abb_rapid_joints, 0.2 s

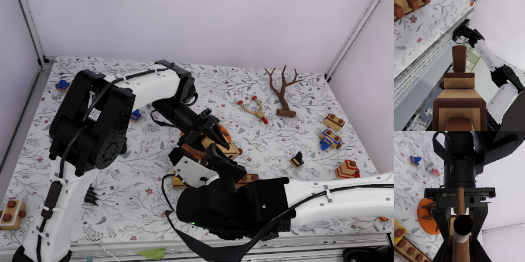R joints 86 126 103 -36 74 -4, 214 65 203, 97 3 -23, 22 -47 86, 27. L joints -35 129 104 -78 74 -16, 239 32 178, -60 -76 -26, 21 -47 86, 31. Camera -122 206 699, 62 -18 -77, -10 -98 15
T_ROB_R: MoveAbsJ [86.3,125.9,102.8,-35.8,74.0,-3.7], vmax, fine, tool0;
T_ROB_R: g_MoveTo 27.4;
T_ROB_L: MoveAbsJ [-34.8,128.7,104.2,-77.6,74.3,-15.9], vmax, fine, tool0;
T_ROB_L: g_MoveTo 31.1;

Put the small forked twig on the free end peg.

T_ROB_R: MoveAbsJ [84.3,124.7,96.7,-33.1,73.9,-6.7], vmax, fine, tool0;
T_ROB_R: g_MoveTo 15.4;
T_ROB_L: MoveAbsJ [-34.5,127.3,104.7,-84.2,76.5,-15.0], vmax, fine, tool0;
T_ROB_L: g_MoveTo 18.2;
